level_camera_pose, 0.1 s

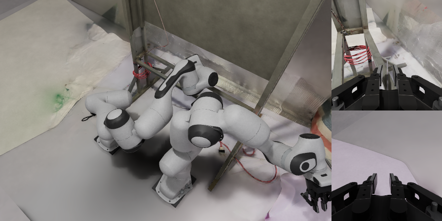R 647 1048 247, 27 73 -63, -96 18 -20, 24. L 86 987 1024, -43 47 77, 86 -5 51, 20. Camera 1383, 0 82 58, 100 0 0
R662762312527573437404518480024 L521747506457547577586495551020

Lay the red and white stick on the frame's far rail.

L518743502455546576586499551019
